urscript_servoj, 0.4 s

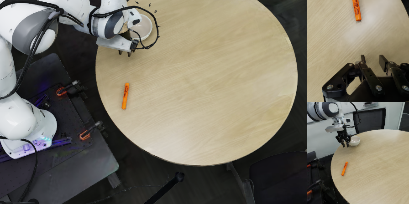R joints 14 21 2 -136 -23 149 -6, 456 108 93, -6 -20 -98, -65 75 -12, 38. Camera 249 -463 1316, 15 25 -96, 85 -52 0
servoj([0.2365, 0.3738, 0.0317, -2.3757, -0.4021, 2.6092, -0.1037])
rq_move(147)

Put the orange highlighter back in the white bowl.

servoj([0.1102, 0.2712, 0.0285, -2.5299, -0.3824, 2.6532, -0.3314])
rq_move(146)
